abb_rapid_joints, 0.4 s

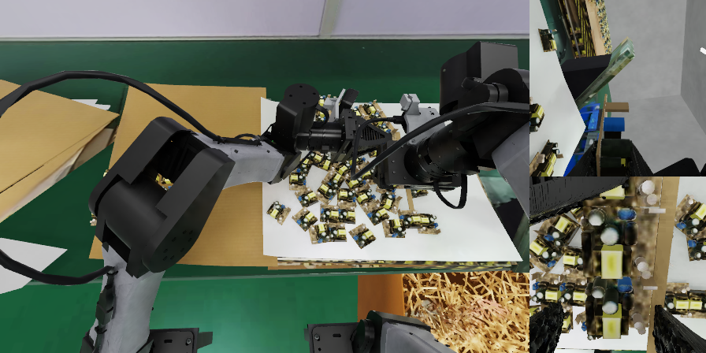R joints -12 74 70 -70 -2 -7, 259 -254 129, 28 -1 -96, -7 -100 -1, 59. L joints -40 128 80 46 54 -79, 341 -256 129, -8 -100 -1, -15 0 99, 16. Camera 45 -18 523, 49 -2 -87, -3 -100 1
T_ROB_R: MoveAbsJ [-11.6,73.8,70.1,-69.9,-2.3,-7.3], vmax, fine, tool0;
T_ROB_R: g_MoveTo 59.0;
T_ROB_L: MoveAbsJ [-40.0,127.6,79.5,46.3,54.3,-79.3], vmax, fine, tool0;
T_ROB_L: g_MoveTo 16.0;

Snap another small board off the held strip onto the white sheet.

T_ROB_R: MoveAbsJ [-11.1,73.6,70.0,-69.0,-1.9,-6.5], vmax, fine, tool0;
T_ROB_R: g_MoveTo 59.4;
T_ROB_L: g_MoveTo 0.0;
